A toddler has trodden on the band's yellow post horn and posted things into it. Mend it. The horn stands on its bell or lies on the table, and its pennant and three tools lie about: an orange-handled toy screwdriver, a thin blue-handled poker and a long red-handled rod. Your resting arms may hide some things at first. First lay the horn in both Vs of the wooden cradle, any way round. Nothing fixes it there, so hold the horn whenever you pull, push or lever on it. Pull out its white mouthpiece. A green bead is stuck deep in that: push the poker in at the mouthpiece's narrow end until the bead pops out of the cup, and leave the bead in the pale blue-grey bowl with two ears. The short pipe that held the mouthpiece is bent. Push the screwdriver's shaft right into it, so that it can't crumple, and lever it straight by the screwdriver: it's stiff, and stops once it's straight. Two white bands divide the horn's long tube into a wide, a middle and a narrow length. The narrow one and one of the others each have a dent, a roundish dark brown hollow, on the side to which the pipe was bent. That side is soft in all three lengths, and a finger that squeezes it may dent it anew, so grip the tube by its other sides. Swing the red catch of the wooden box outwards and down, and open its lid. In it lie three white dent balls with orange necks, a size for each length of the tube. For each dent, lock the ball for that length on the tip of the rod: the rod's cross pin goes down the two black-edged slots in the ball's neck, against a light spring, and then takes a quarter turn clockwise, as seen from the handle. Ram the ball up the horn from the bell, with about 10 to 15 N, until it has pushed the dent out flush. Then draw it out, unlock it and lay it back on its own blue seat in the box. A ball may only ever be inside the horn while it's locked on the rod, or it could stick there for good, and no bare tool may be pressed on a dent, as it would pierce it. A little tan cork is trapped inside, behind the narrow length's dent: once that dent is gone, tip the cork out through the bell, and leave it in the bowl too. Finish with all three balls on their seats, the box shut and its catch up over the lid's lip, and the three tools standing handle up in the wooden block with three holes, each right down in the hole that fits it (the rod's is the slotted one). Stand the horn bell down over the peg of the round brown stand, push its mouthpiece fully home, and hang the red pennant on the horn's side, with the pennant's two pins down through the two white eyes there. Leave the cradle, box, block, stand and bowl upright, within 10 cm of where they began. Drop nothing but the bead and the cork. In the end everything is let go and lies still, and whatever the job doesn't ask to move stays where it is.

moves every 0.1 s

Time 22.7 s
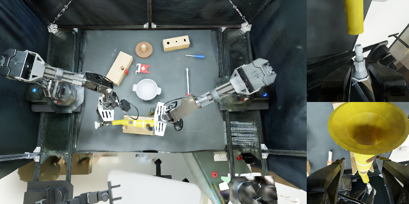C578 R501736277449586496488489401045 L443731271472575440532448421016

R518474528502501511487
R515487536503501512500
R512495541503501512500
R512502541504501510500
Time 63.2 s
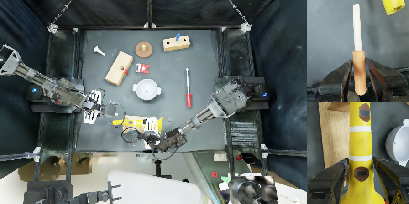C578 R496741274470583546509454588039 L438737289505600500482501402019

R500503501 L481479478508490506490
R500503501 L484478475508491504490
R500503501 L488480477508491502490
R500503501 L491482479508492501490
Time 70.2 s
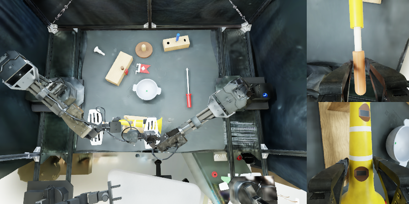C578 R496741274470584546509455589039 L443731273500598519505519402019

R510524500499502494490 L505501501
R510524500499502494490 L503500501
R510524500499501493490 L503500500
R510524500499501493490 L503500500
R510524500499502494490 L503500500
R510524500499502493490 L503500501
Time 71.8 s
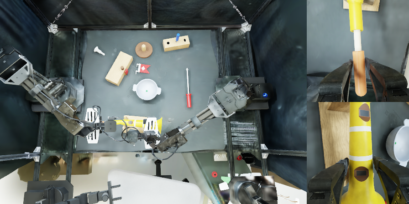C578 R496741274470584546509455589039 L443733274516597516501516401019

R510524500499502494490 L497514508501508489490
R510524500499501493490 L498514508501507489490
R510524500499501493490 L499515508501508489490
R510524499499501494490 L500515508501508489490
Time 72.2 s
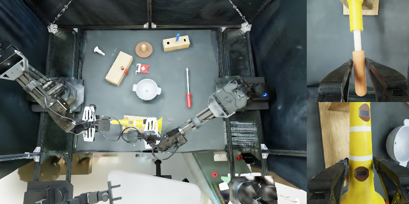C578 R496741274470584546509455589039 L442736276530595513497515401019

R510524500499502494490 L500515508501508489490
R510523499499501494490 L501514508501508489490
R510524500500502493490 L501511506501506492490
R510523500499501494490 L502511506501505493490
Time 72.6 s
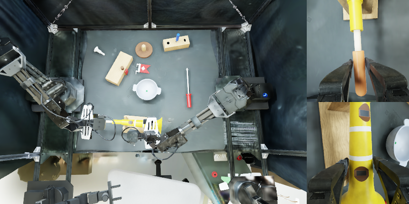C578 R496741274470584546509455589039 L442739277541591510492514401019

R510524500499501494490 L502512506502505493490
R509524499499501494490 L502511506502505493490
R509524500500501494490 L501511506501506493490
R509523500500501494490 L502512507501506492490
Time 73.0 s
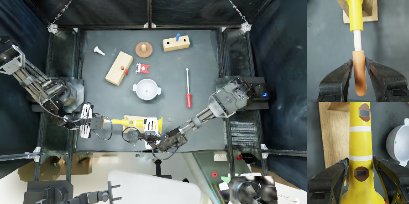C578 R496741274470584546509455589039 L443741278549587507489514402019

R509524499499501494490 L502510506501505494490
R508524500499501494490 L501507504502503497490
R508523500500501494490 L501506504503502499490
R508523500500501494490 L501506504503502499490
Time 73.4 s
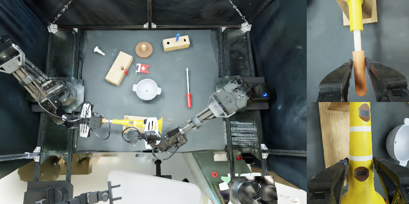C578 R497741274470584546509455589039 L443742278553585506488514402019

R508524500499501494490 L501506504503502500490
R508523500499501494490 L501505504503502500490
R508523500499501494490 L501506504503502500490
R508523500499501494490 L501506504503502500490
R508523500499501494490 L501506504503502500490
R508523500499501494490 L500502502503499505490
R508523500499501494490 L499499501504497509490
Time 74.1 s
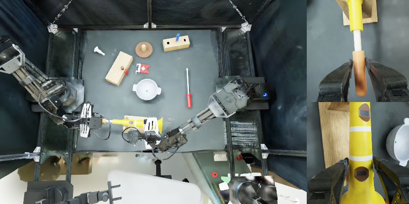C578 R497741274470584546509455589039 L443742278551586507488515402019

R508523500499501494490 L491500502504497508490
R508523500499501494490 L483500503502498504490
R506517500500501496490 L472501504
R504511500500501497490 L463503505
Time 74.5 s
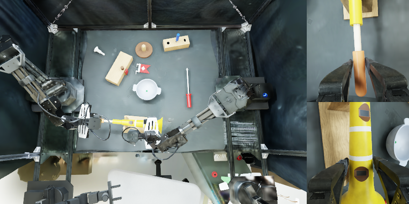C578 R497741274470584546509455589039 L439740278547588509490515402019

R502506500500500498490 L462507510500496504490
R500501500500500500490 L466510515498492506490
R501503500 L482512519495486507490
R501504500 L494513522493483508490
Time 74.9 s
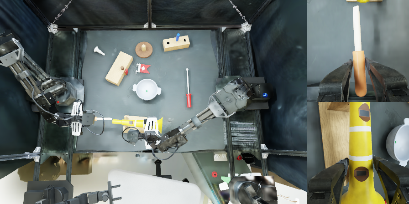C578 R497741274470584546509455589039 L431742281542590508500508400019

R501504500500500499522 L505511520491480507490
R501504500500500499522 L510508518491479506490
R501504500500500499519 L514504515491480504490
L518501513491480503490
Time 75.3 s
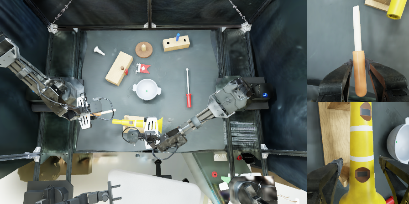C578 R497742274471584546509455589059 L437742287536593506526496403019

R505488493 L523497511491480501490
R509476486 L526495510490480501490
R515464487500503503486 L529493510490480500490
R519456486500506507486 L531493512490480500490
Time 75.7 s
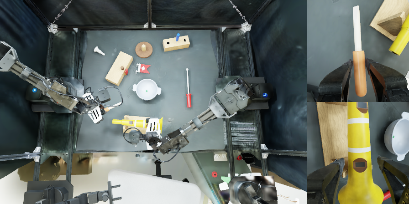C578 R500738273473583548512453588051 L447739292536593504549484414019

R523455497499510511491 L531493514490480499490
R526459507500513513500 L531492515490480499490
R528466515501515514500 L531493516490480499490
R530470517502516515500 L531493517489480499490
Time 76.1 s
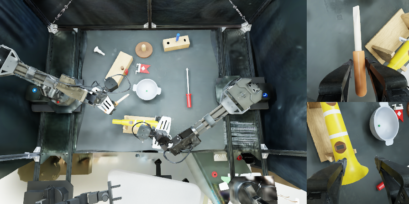C578 R509727276471579554535457583046 L460736298539592502568473431019

R532477517502515515500 L530493519488480499490
R533483518503515514500 L530494520488480499490
R533493517504514514500 L529495520488481498490
R534501517504515513500 L529495519488481498490
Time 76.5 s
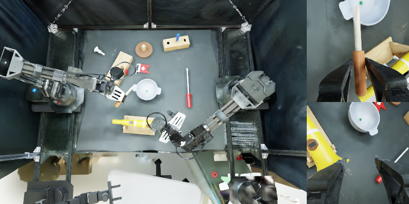C578 R520724283470572562558462572046 L471733307542591499581463455019

R534509516505515512500 L527495520487481498490
R533514515505515512500 L527495520486481498490
R531518513506515512500 L526496522486481498490
R531519511506515511500 L526496522486481497490
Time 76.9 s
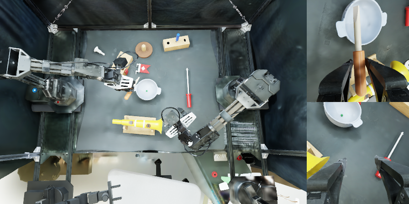C578 R530729288474566570576469558046 L480731315545589497587456478019

R531520511505515511500 L526496522486482497490
R531522513506516510500 L526496522485481497490
R531526514506516510500 L526496524485481497490
R531527515507516510500 L526496525485481497490
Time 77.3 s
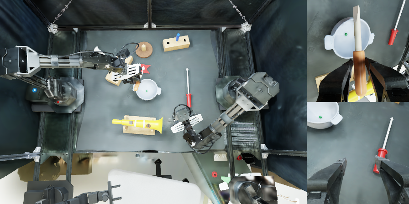C578 R540736293480559578590480538046 L489729325549587494587451506019

R521518509505509505500 L517497514489488498490
R522518510506509505500 L517496515489489497490
R525523513506512507500 L520495517488487497490
R520519510505509505500 L516496514490490497490
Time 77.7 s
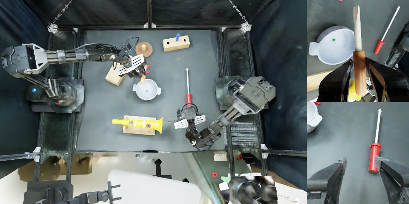C578 R548744298488553584597489521046 L497727334554584491582450528019

R520519511505509505500 L517496517490488497490
R524523513506512507500 L520495520488487497490
R521518511505509504500 L516496516490489497490
R518515509505507503500 L517495519489489496490
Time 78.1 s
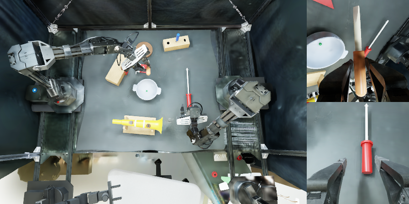C578 R554751302495549587600497507046 L503726342558581491575451545019

R517514509505507504500 L521495521488487495490
R515512507504506503500 L517496517490489496490
R510506504503503500500 L517495520489488496490
R506502502 L521494522487487495490
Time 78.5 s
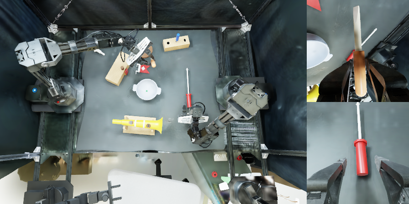C578 R557754304499547588600502501046 L509726351563577490565454561019

R504501502 L517494517489490496490
R504500502 L517495520489489495490
R504500502 L521495522487488494490
R503500501 L517495517489490495490
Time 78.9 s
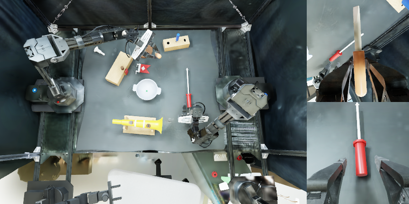C578 R557754304499546589600501500046 L515725361568573491553460575019

R502500500 L517495520488489494490
L520494523487488493490
L516494517489490494490
L516494520488489493490
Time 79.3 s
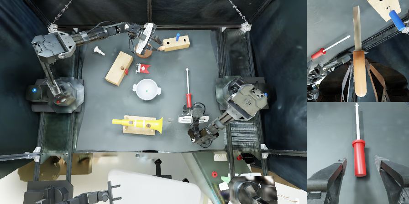C578 R558754304499546589600501501046 L520726370573568492540467585019

L519494523486488492490
L516494516489491494490
L515495519489490493490
L517494520487489492490
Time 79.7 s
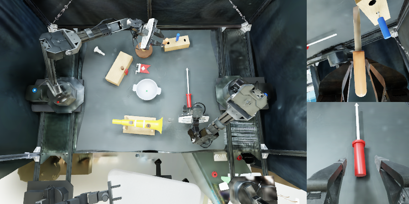C578 R558754304499545589600501501046 L525726379578562493527476593019

L514494515489491493490
L511493515490491494490
L511493512490492494490
L511493511491493494490
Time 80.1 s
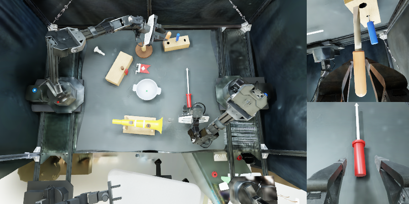C578 R558754304499545589600501501046 L528727386582557496516485598019

L510493509492494494490
L508492506493495495490
L507492503494496496490
L507491502495497496490
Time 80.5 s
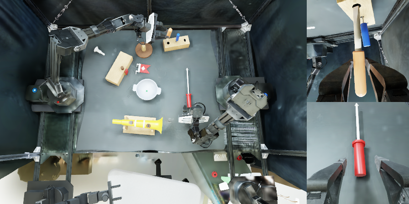C578 R558754304499545589600501501046 L530728390584554497510490599019

L507491502495497496490
L506491502495497496490
L506491502495497496490
L505491500496498496490
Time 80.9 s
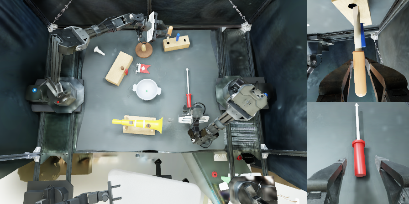C578 R558754304499545589600501501046 L531728393585553498506494600019

L504490497497499497490
L504489494498500497490
L504490494498500497490
L504489493498500497490
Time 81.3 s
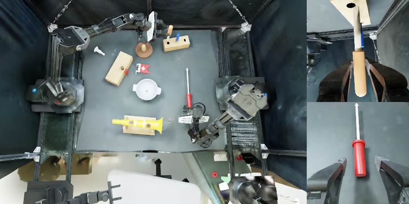C578 R558754304499545589600501501046 L531728394586552499504495600019

L504490493
L502492494
L501493495
L501494495
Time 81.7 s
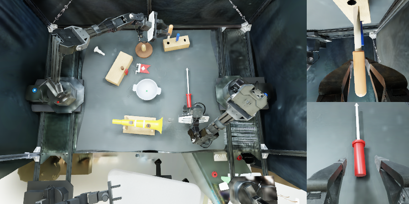C578 R558754304499545589600501501046 L531727394586550499504496600019

L501494496
L501496497
L500497498
hold
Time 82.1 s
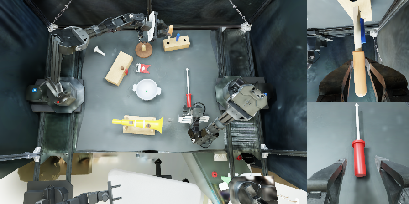C578 R558754304499545589600501501046 L532726393587550498504496600019

hold
hold
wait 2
R500507507 L500505500
R500512513 L500508500499500500490
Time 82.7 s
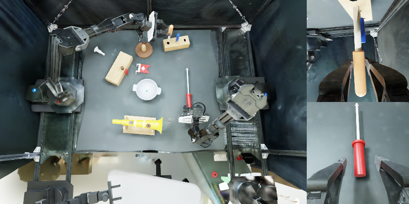C578 R558755305499545589600500501046 L532726393587550498505496600019

R500513515 L500509501
R500512515 L500511501
R500511513 L499513501
R500510511 L499515501
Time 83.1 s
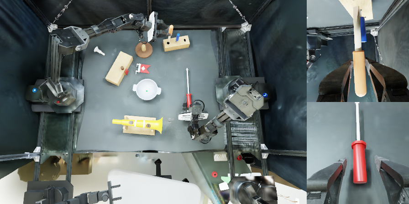C578 R558759309498545589600500502046 L532726392587549498505496600019

R500508510 L499514501
R500507510500500500500 L499515502
R500506508 L499515502
R500506508 L499518502498500502490
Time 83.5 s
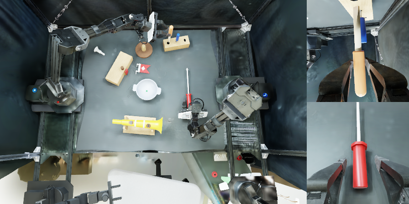C578 R558761311498545589600500503046 L532727392588548498505496600019

R499507508 L499520502498500502490
R499506507 L499519502498499502490
R499504506 L499517502
R500502504 L499514503
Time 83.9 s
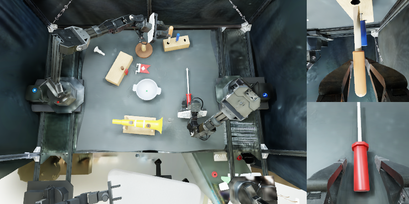C578 R558762312497545589600500503046 L532728392587548497505496600019

R500501503 L499514502
R500501503 L499514502
R500501503 L499510502
R500501502 L499506502
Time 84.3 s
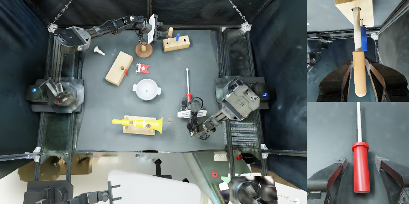C578 R558762312498545589600500502046 L532731392587550497505497600019

R500501501500501500460 L500502501
R501501501500500500460
R500500500500500500468
R500500500500500500479
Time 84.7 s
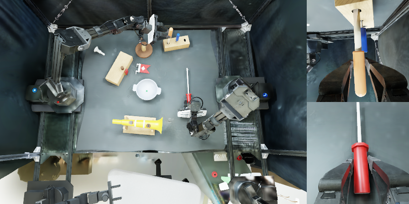C578 R558762313498545589600500502022 L532732392587550497505498600019

R500500500500500500478
R500500500500500500478
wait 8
L499509501
L500520500
L499523500
L499522500
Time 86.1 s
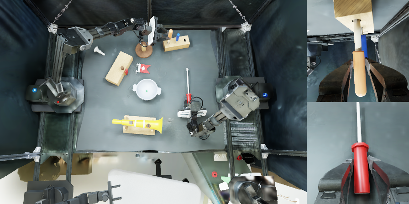C578 R558762313498545589600500502022 L532737393587550497505497600019

L499513500
L499507500
L499503500499500500519
L499503499499500500519
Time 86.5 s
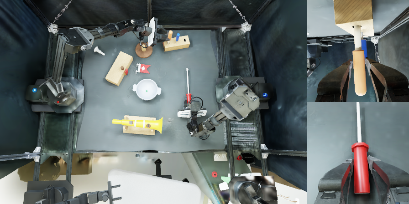C578 R558762313498545589600500502022 L532739393587550497504498600028

L499502499499500500515
L499501498
L499502499
hold
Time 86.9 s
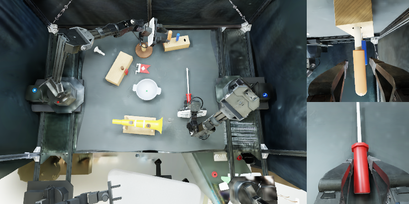C578 R558762313498545589600500502022 L532739393587550497504498600037

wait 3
L493489500
L485477500
L479466498501501500505
L474460497502501501505
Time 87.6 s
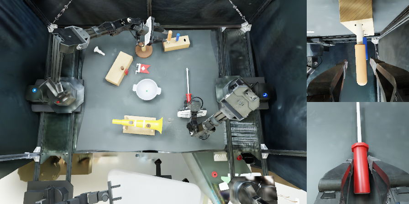C578 R558762313498545589600500502022 L527736392586551496505499600039

L471473488503504505500
L468488480503506508500
L470496476503507509500
L470500475502507509500
